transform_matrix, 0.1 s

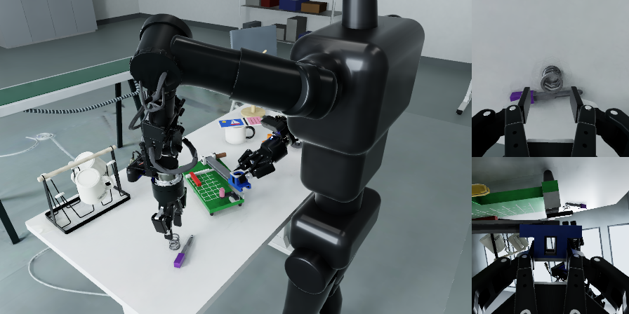R 256 81 104, 34 87 -37, -90 41 14, 39. L 286 329 64, 0 0 -100, 29 -96 0, 49. Camera -257 801 704, 50 -69 -52, -81 -59 0
right matrix: -0.275 -0.901 0.336 0.256 -0.284 0.410 0.867 0.081 -0.918 0.143 -0.369 0.104; gripper: 0.039
left matrix: 0.956 0.294 0.001 0.286 0.294 -0.956 0.004 0.329 0.002 -0.003 -1.000 0.064; gripper: 0.049

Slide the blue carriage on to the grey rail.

right matrix: -0.276 -0.894 0.352 0.258 -0.285 0.426 0.858 0.080 -0.918 0.136 -0.373 0.104; gripper: 0.037
left matrix: 0.956 0.293 0.002 0.286 0.293 -0.956 0.003 0.329 0.002 -0.002 -1.000 0.064; gripper: 0.050
